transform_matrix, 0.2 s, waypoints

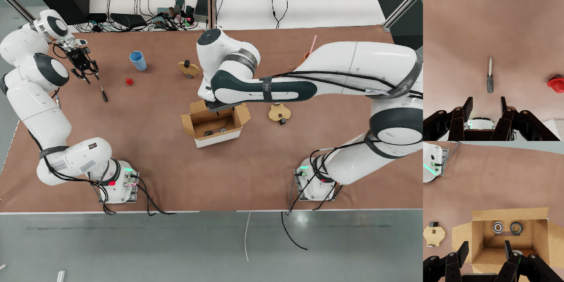R 221 -44 300, -16 -18 -97, -23 96 -14, 65. L 539 714 88, -58 -29 -76, 46 -89 -1, 52. Camera -151 9 1051, 30 1 -95, -1 -100 -1
right matrix: -0.959 -0.234 -0.159 0.221 -0.205 0.962 -0.179 -0.044 0.195 -0.139 -0.971 0.300; gripper: 0.065
left matrix: 0.671 0.456 -0.584 0.539 0.353 -0.890 -0.290 0.714 -0.652 -0.011 -0.758 0.088; gripper: 0.052

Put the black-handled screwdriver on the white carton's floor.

right matrix: -0.958 -0.237 -0.163 0.220 -0.207 0.962 -0.179 -0.045 0.199 -0.138 -0.970 0.301
left matrix: 0.690 0.433 -0.580 0.536 0.332 -0.901 -0.278 0.708 -0.644 -0.001 -0.765 0.078; gripper: 0.053
